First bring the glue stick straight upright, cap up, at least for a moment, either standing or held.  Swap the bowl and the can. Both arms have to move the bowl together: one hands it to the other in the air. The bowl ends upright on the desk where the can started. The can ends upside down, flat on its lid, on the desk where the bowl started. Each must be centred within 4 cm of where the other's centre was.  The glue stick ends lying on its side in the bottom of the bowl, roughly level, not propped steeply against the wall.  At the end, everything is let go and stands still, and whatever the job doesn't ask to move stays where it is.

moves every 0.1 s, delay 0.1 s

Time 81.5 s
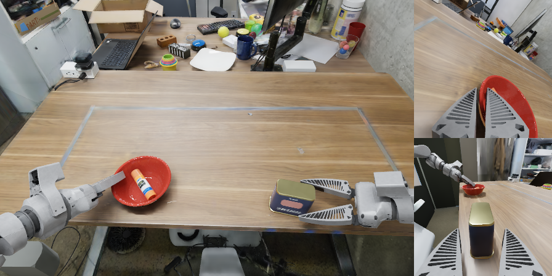C546 R556645336411538525527500596094e660605233 L436648355539552576584446494030e440579217

R496499501500499500460 L499501500500500500505
R499500501500500500460 L497496494
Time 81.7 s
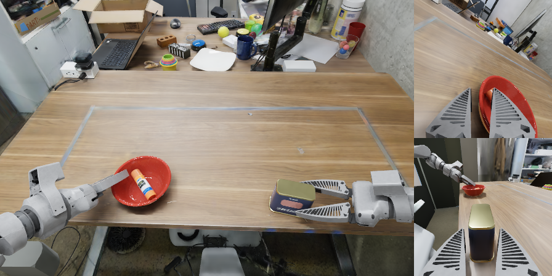C546 R555645337411538525527500596065e659605234 L436648355539552576584446494045e440579217

R499500500500500500460 L494491488
R499501499500500500460 L492485479
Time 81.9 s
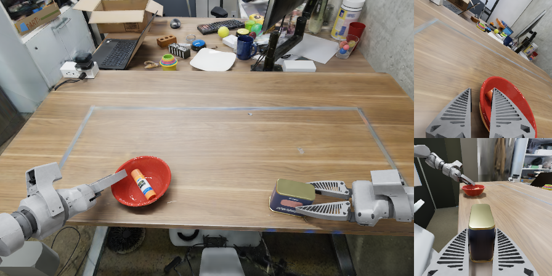C546 R555645337411538525526500596056e659605234 L434646354539552576584447494045e440579216

R499501499500500500460 L491483473
R499490500 L492484471
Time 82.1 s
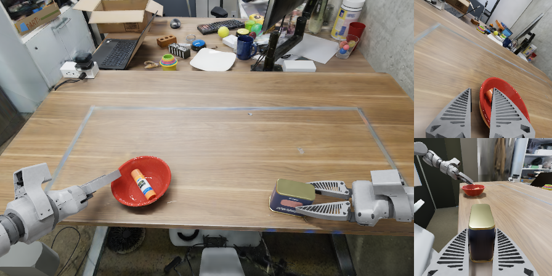C546 R555645337411538525526500596056e659605234 L432642350538551577584447493045e439577212

R500479501500502500490 L492486472
R513469518500506501490 L495490478
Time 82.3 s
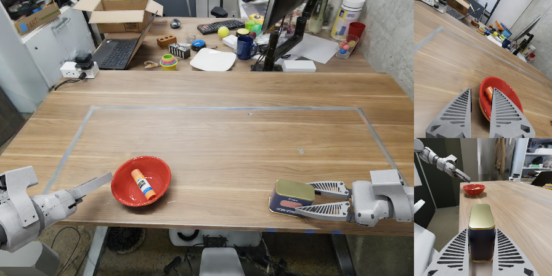C546 R555643337411538525527500596055e660605234 L429637345538551577584447493045e439575208

R525467532500510501490 L497494484
R536478545501515500490 L500498491
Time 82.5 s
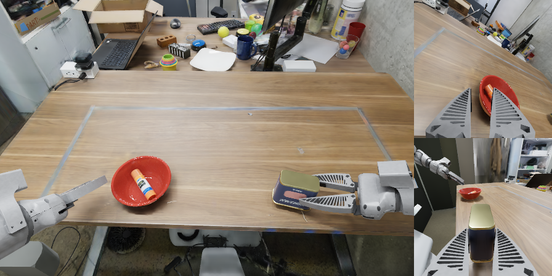C546 R558638341412538530532501595055e661604234 L428635341538552576584447494045e438573205

R540487551501517500490e497502502 L501500496
R542495553500519500490e492506501 L501500499
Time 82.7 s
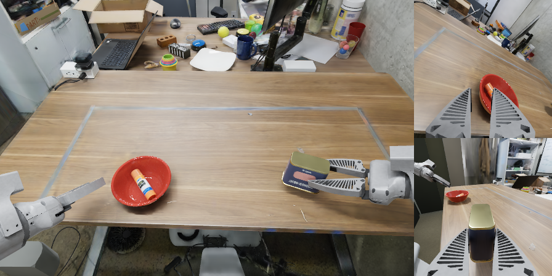C546 R566633352416538540543500590055e662603235 L428635340539552576584447494045e438573204

R542497554500521501490 L501499499
R542498553500521501490
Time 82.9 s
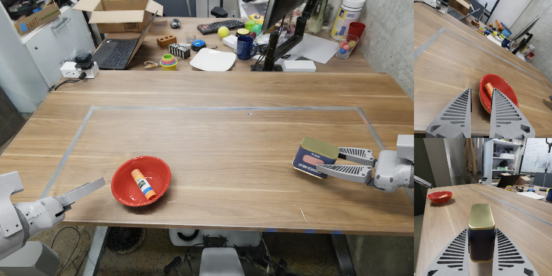C546 R576633364423538552556500583055e660604235 L428635340539552576584447494045e438573204

R542497554500521501490
R542496555500520501490
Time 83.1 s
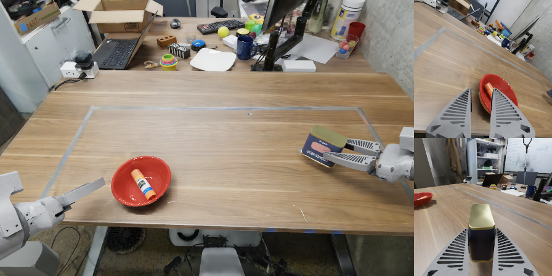C546 R585634375432539563568500573055e658605236 L428635340539552576584447494045e438573204

R542494556501519501490
R538499551501515501490
